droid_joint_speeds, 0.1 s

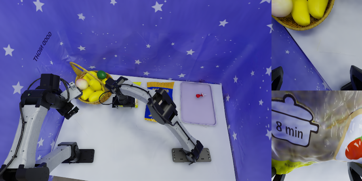R joints 51 139 117 -71 -2 51, 281 53 24, -5 -1 -100, 1 -100 1, 87. L joints 0 62 68 -77 0 45, 213 312 213, 33 0 -94, -67 -70 -23, 98. Camera -107 -30 900, 50 1 -87, -1 -100 -2

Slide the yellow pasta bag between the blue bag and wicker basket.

[0.10, -0.18, -0.29, 0.10, 0.01, 0.08, 0.12, 0.00, 0.00, 0.00, 0.00, 0.00, 0.00, 0.00]
